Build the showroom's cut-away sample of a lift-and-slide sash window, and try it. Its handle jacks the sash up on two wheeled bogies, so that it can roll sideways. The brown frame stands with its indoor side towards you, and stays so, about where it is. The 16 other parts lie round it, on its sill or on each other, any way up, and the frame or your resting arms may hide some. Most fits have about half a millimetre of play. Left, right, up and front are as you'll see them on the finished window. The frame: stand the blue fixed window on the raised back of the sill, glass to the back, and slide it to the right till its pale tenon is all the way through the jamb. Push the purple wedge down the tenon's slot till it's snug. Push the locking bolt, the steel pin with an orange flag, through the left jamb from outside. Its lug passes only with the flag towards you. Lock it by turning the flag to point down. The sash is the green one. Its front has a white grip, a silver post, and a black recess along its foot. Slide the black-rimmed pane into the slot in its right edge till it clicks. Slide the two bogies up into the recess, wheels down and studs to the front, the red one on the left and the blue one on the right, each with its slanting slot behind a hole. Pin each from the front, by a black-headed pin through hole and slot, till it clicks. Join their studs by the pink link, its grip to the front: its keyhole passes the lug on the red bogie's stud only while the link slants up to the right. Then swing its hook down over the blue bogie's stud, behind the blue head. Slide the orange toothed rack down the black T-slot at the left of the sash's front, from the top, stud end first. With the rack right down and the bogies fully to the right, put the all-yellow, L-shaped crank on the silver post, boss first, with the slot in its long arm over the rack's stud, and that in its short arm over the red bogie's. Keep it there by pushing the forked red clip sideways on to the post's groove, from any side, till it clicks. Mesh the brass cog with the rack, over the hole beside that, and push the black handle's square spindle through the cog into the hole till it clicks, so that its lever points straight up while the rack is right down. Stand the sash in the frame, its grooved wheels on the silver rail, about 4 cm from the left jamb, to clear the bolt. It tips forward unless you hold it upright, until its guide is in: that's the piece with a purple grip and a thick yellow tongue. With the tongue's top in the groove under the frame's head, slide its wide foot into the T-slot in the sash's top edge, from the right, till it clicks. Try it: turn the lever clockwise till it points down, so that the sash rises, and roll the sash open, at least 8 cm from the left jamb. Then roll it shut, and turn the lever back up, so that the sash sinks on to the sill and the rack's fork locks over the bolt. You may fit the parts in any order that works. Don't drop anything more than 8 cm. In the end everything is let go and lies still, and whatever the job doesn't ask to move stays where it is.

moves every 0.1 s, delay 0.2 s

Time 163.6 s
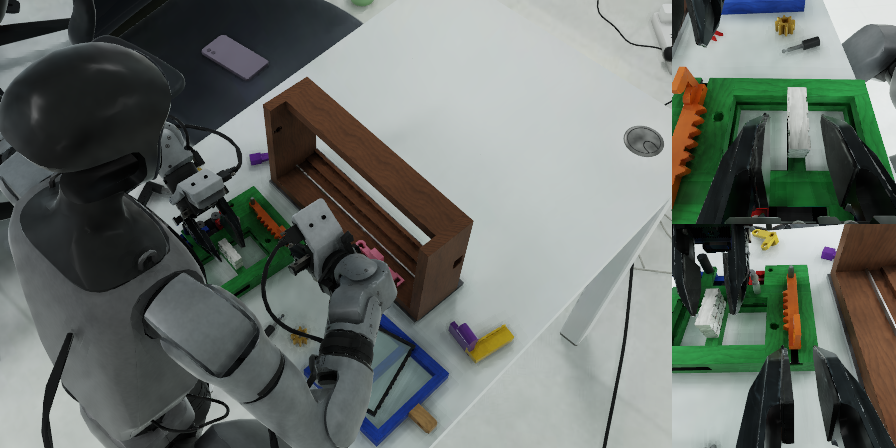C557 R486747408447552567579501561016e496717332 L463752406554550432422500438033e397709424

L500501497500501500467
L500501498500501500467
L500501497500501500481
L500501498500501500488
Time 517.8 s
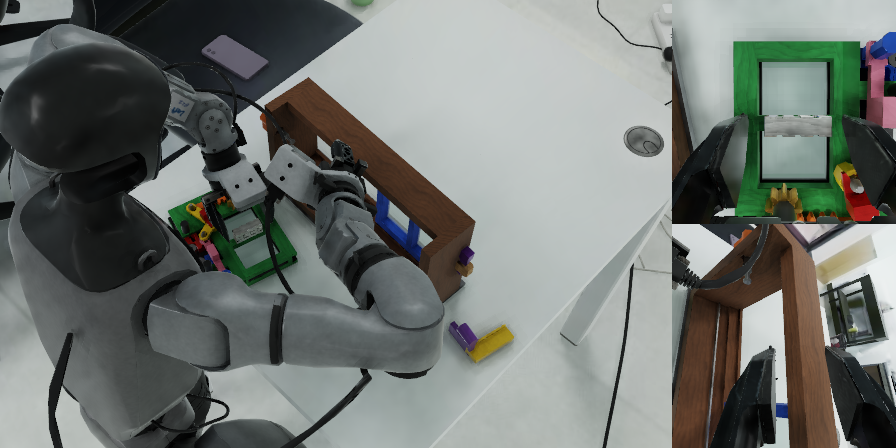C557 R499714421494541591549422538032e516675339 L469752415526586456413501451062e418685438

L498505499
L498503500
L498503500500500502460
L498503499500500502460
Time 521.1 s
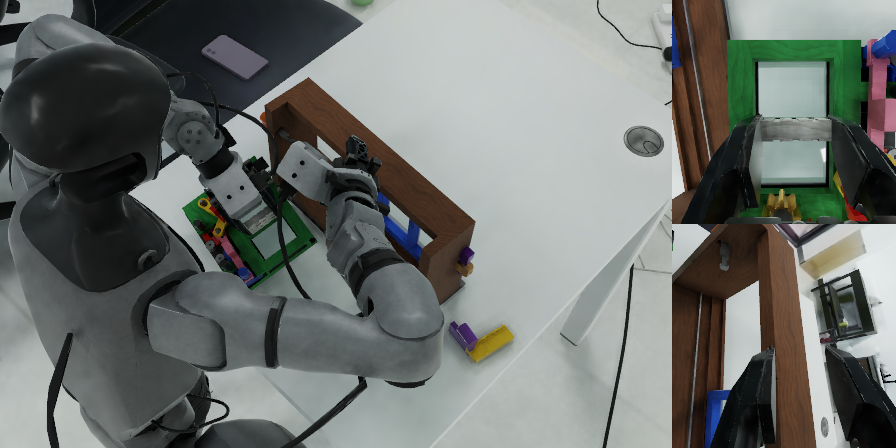C557 R504710420498538592549420534032e515674336 L475743413549584475419532450042e415681438

L509490497507501488490
L508491497507501489490e497507499
L507491496506501489490
L509489498507501489490
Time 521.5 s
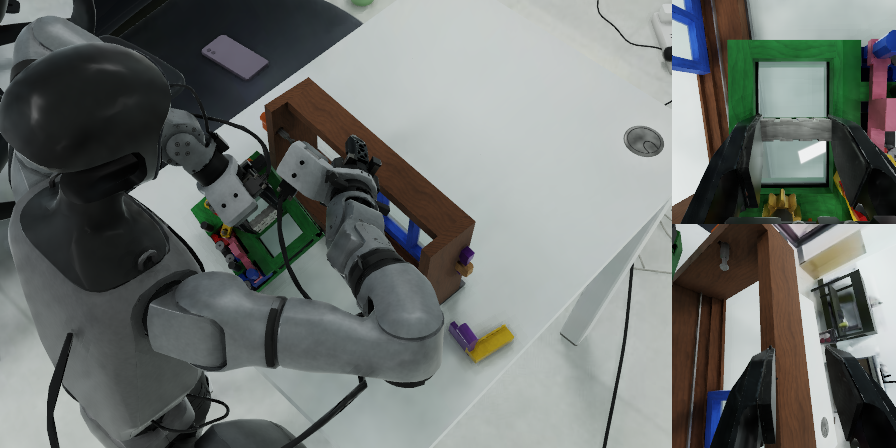C557 R504710420498538592549420534032e515674336 L476741412559579483424545453042e414682438

L512486498508501487490
L510489497508501488490
L509490496507501488490
L508490497507501489490
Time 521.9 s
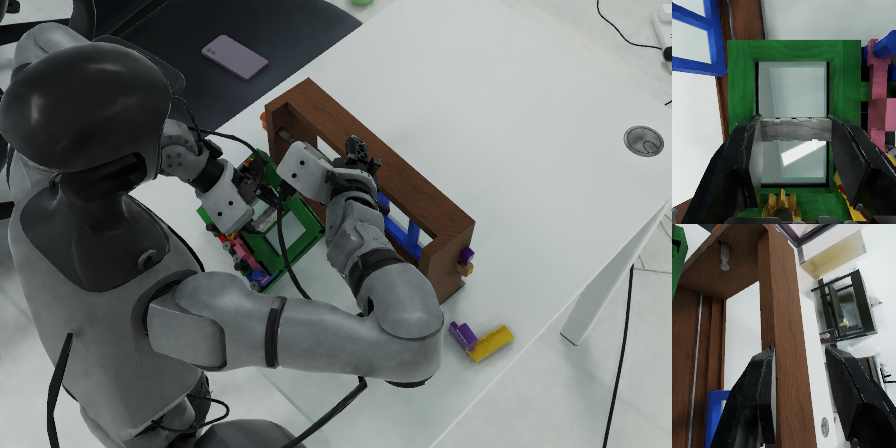C557 R504710420498538592549420534032e515674336 L478740412566574489430556456042e413685438

L508489497507501489490
L508489496507501488490
L508489496506501488490
L508489496507501488490
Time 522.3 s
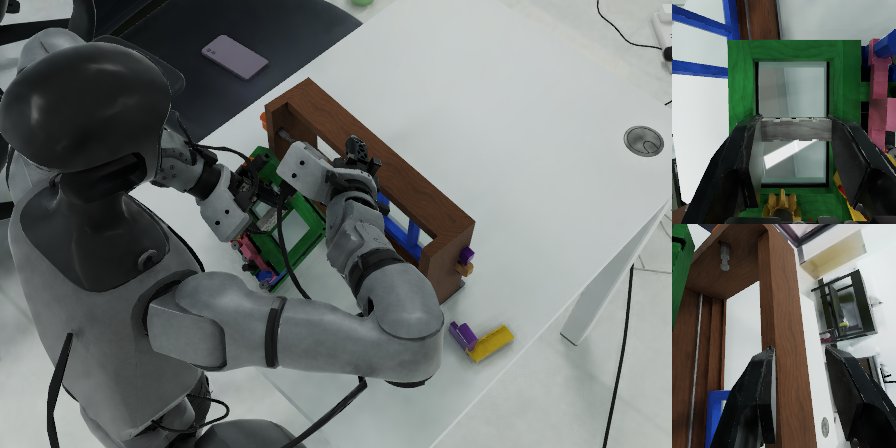C557 R504710420498538592549420534032e515674336 L480739412573568495436566460042e414687438

L508488496507501488490
L508488496507501488490
L508488497507500488490
L508487497507500488490
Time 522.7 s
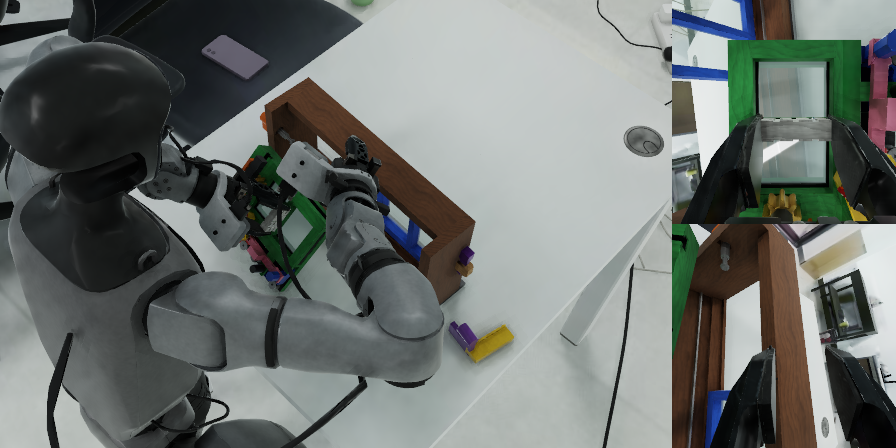C557 R504710420498538592549420534032e515674336 L481738411580560500443574464042e416690438

L508487496507501487490
L508486497508501486490
L509486496508501486490
L509485496508500486490
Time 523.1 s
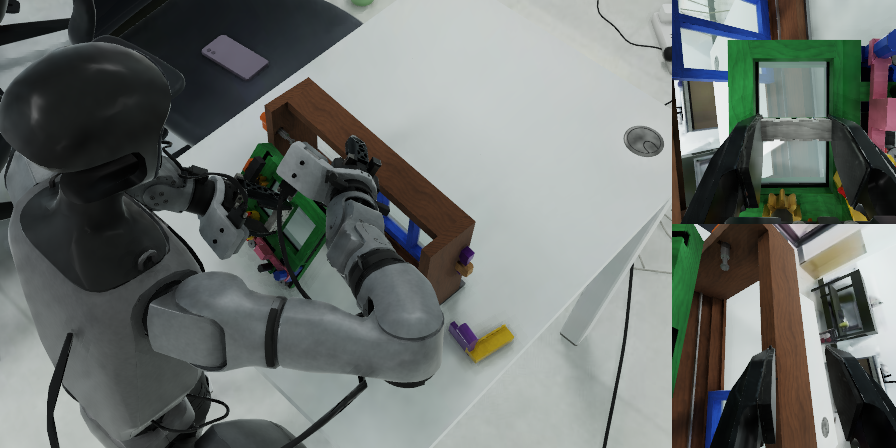C557 R504710420498538592549420534032e515674336 L482737411585552505452582470042e418694437

L509484497509500484490
L510483498510499483490
L510482497512499482490e513514494
L511481496512499481490
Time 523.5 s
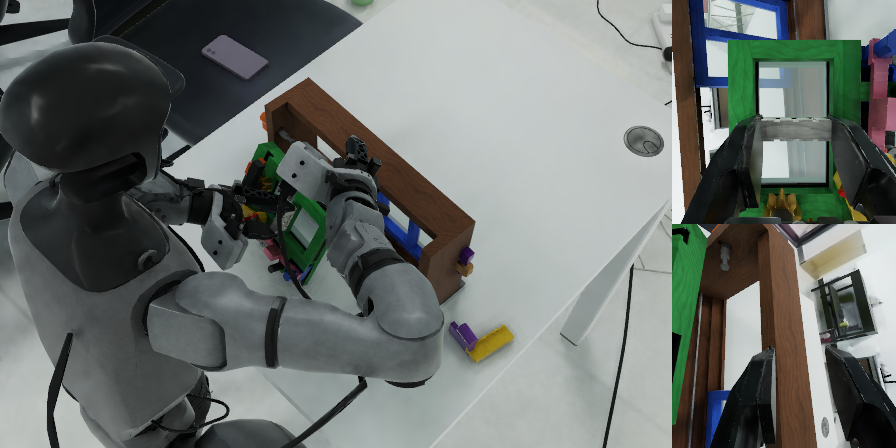C557 R504710420498538592549420534032e515674336 L484735409591541509462590477042e420699435

L511480497513499480490
L510481497513499480490
L515475495513499479490
L516474494512499481490
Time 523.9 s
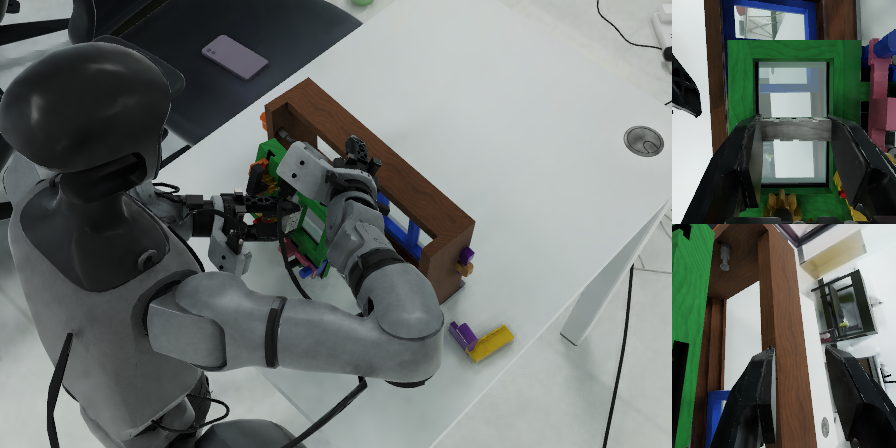C557 R504710420498538592549420534032e515674336 L487732408596523515479597488042e425705432

L514476495510499484490
L510484499505500488490
L506492503503500492490
L505496501501501494490
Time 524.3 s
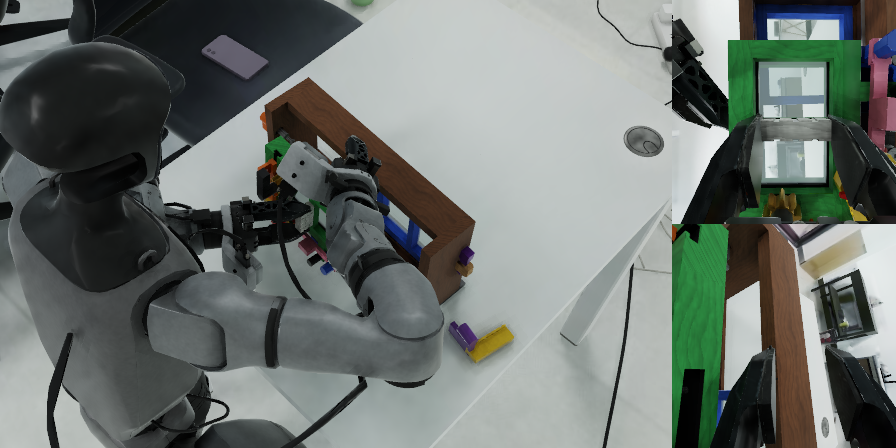C557 R504710420498538592549420534032e515674336 L492728406598506517494600499042e429709429

L504495498500502494490
L504494498500502494490
L504493498500502494490
L504493498501501494490
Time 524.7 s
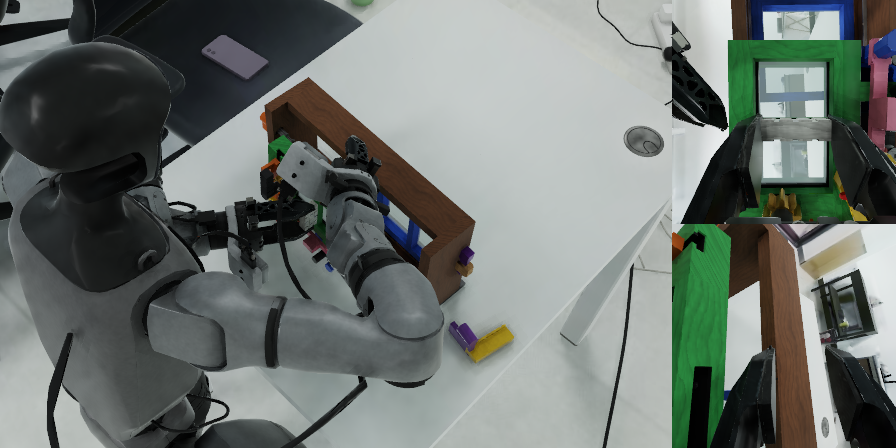C557 R504710420498538592549420534032e515674336 L493730408598505518495600500042e429710429

L503493498501501494490
L503493498501502494490
L504491497500502493490
L504490496500502494490
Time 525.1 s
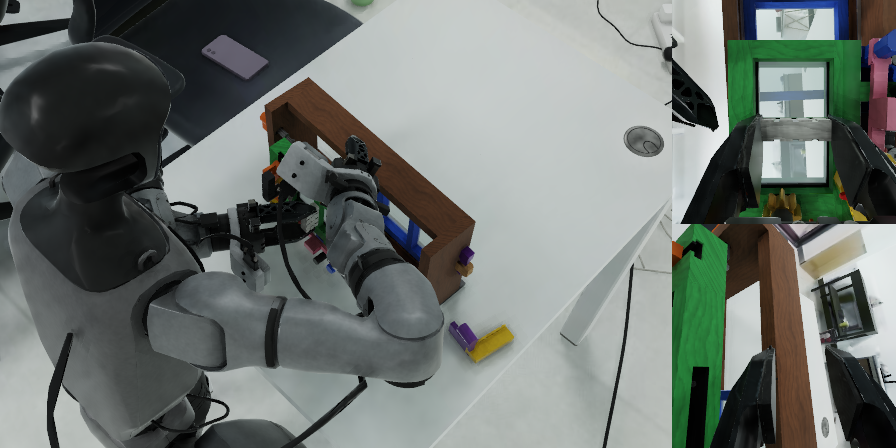C557 R504710420498538592549420534032e515674336 L493732408598505519495600501042e428710428

L503489497501502494490
L503488496500502494490
L503487496500502494490
L503487496501502494490
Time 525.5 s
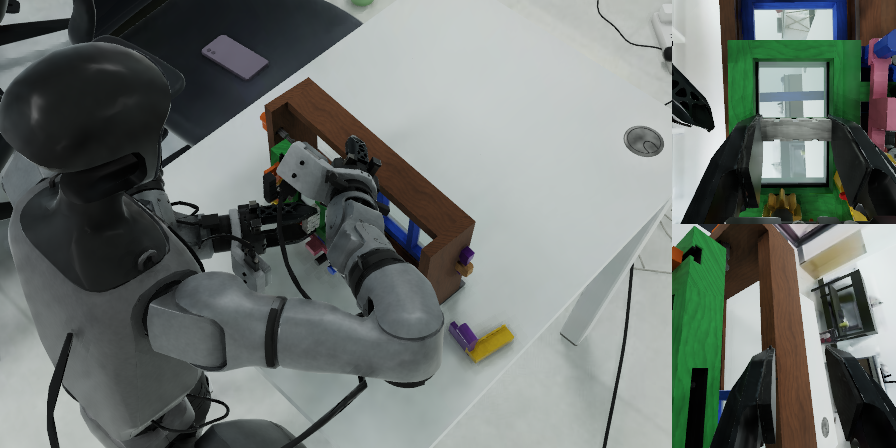C557 R504710420498538592549420534032e515674336 L493733408598505518495600500042e428710428

L502489497501501495490
L501493498500501497490
L500497499
L500498499
